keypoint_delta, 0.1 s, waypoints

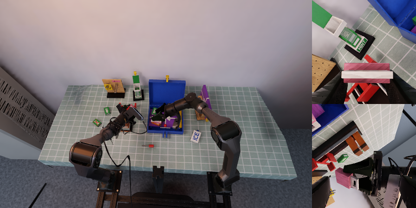R -19 877 441, -86 51 -8, -24 -53 -81, 78. L -169 924 506, 24 57 79, 62 54 -57, 42. Camera 1053, -2 86 50, 100 2 0

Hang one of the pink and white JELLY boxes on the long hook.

R500500499502503506498498499 L488502514482509496476524486
